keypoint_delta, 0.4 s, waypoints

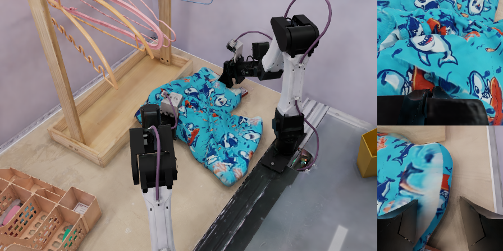R 130 915 1093, -81 38 45, 53 13 84, 61. L -46 910 847, 40 33 86, 91 1 -42, 0. Camera 947, 0 74 68, 100 0 0

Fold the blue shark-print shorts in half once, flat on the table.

R500515497525515532483505464 L500523491496509498496511498
